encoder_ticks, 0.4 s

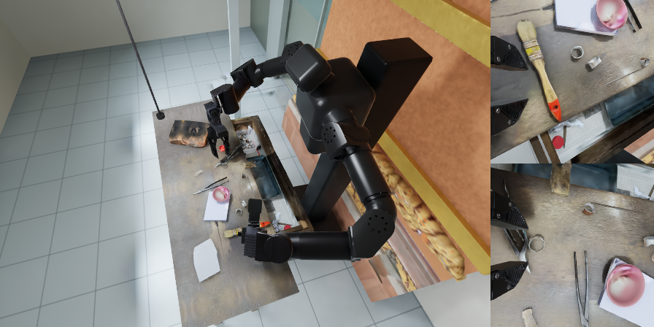R joints -48 -40 59 -113 14 47 82, 410 -82 76, -6 32 -94, 98 21 1, 43. L joints -26 85 -40 -103 16 -7 -73, 339 355 100, -10 -41 -91, -96 27 -1, 37. Camera 433 690 1074, -11 -57 -82, -98 19 0
1498,1591,2714,765,2202,2586,2982,43,1749,3021,1597,878,2226,1972,1216,37

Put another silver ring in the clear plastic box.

1497,1598,2718,775,2194,2579,2978,42,1750,3020,1596,890,2227,1966,1214,38
